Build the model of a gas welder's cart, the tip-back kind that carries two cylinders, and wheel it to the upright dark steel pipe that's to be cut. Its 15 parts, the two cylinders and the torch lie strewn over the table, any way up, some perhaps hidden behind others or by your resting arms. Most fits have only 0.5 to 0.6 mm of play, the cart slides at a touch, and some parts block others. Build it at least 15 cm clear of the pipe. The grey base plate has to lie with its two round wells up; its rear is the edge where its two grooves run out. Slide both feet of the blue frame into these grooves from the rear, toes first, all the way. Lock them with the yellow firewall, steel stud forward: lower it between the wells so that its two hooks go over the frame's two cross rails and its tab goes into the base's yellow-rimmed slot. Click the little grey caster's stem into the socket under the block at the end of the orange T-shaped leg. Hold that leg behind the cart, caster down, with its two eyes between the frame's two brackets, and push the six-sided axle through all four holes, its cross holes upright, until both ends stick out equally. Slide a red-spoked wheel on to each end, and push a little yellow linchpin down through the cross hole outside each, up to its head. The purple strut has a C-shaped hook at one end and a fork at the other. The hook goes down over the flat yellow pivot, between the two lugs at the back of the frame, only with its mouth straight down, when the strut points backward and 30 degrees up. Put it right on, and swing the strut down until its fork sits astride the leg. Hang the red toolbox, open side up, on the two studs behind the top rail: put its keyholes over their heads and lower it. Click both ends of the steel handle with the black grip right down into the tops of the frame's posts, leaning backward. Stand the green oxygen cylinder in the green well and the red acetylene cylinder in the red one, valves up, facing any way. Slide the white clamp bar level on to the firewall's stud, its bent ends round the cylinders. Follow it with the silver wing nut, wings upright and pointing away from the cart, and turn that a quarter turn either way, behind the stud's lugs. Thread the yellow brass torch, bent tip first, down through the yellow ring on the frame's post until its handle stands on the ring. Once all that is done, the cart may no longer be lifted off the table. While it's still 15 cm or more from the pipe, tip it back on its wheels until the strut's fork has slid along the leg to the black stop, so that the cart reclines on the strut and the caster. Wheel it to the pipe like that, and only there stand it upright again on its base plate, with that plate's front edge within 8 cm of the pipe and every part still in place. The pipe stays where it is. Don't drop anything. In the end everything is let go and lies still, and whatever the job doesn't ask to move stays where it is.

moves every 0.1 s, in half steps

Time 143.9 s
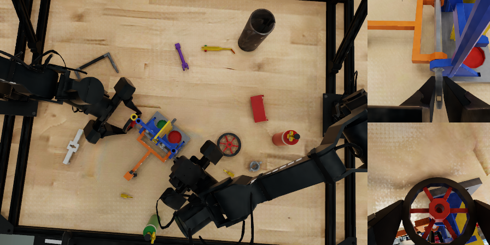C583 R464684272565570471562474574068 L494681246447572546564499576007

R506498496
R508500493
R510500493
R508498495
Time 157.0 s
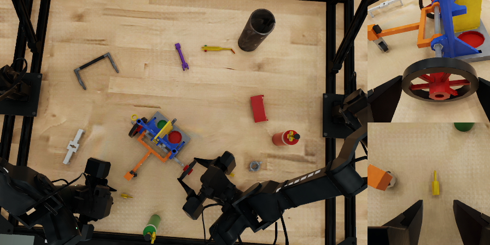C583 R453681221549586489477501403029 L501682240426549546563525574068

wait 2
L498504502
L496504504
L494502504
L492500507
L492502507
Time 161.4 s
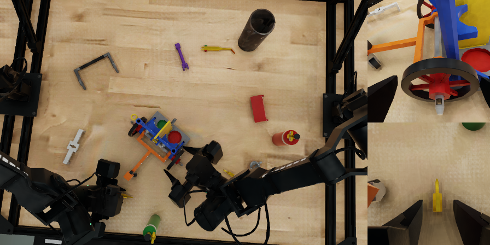C583 R457689221551585489479500402029 L493682247426549546562525574079

R502504502500498500471
R500502502500498500471
R500502500500500500484
R500502500500500500493
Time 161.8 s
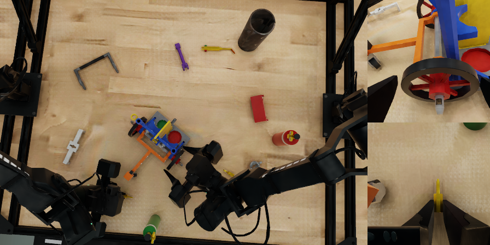C583 R458689221551585489479500402008 L493682247426549546562525574079

R500500502500500500493
R498500500500500500493
R500500502
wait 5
R498480502498500502493 L515490491
R494460502496498504493 L531484482
R487458509489494515493 L548480473502498498460
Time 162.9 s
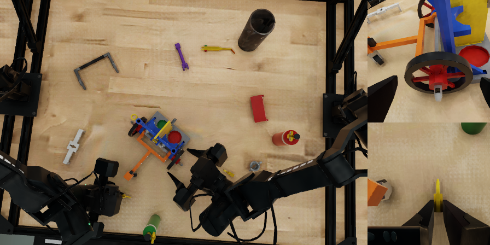C583 R457684221549587489480498402008 L497680245426549546562524574074

R481468515484492523493 L560484470504498496460
R483478515485494521493 L552490474504498496460
R485484515487494517493 L555498480506496496473
R483486519487492519493 L563504482508494493485
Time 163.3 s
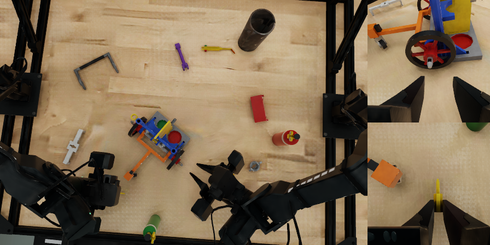C583 R453680225537591482487486402008 L508679240426550546561520577024

R482484523485490521493 L571506477511494491495
R487490515491494513493 L545504485508496493500
R489492517493492513493 L545500489508496495500
R485490521489490517493 L559498488508494495500
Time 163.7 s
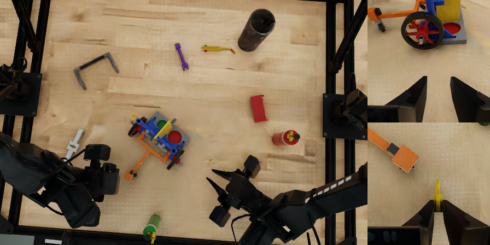C583 R451678229528593478495479402008 L519679237427550546559513580022

R482488529487488521493 L573496483510492493500
R487494519491494513493 L545500491508494495500
R487494519493492513493 L543500489506494498500
R484492525491490517493 L557504484506492498500
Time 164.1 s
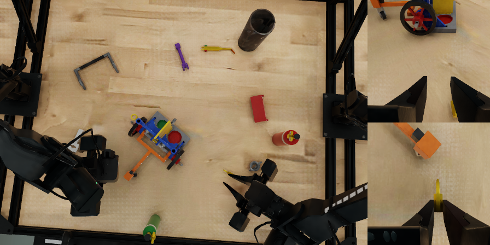C583 R448677233521594474503473404008 L527678234426550545556509583022

R482490533487486519493 L573504479508490497500
R487496521491492513493 L545504491506496498500
R486496529491488515493 L540514493504496498500
R479494544488482523493 L545528489506492498500
